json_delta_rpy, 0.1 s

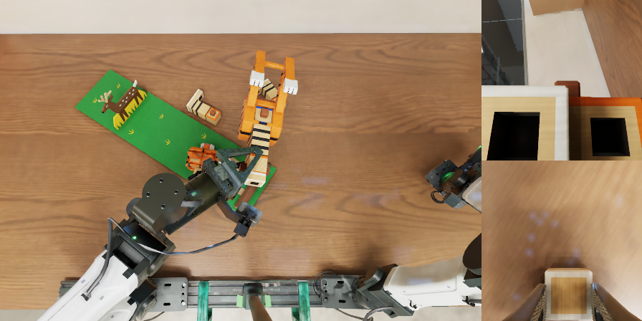R 261 -506 25, 28 -40 -87, -81 -58 1, 30. L 243 9 270, 59 -80 -15, -4 16 -99, 63. Camera 65 33 784, 33 -1 -95, -1 -100 0

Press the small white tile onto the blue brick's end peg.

{"right": {"position": {"x": 2.1, "y": 2.5, "z": 9.9}, "rotation": {"roll": 0.4, "pitch": 0.0, "yaw": 0.4}, "grip": 0.00}, "left": {"position": {"x": 9.7, "y": 2.6, "z": -20.6}, "rotation": {"roll": 4.9, "pitch": 1.5, "yaw": 5.9}, "grip": 0.25}}
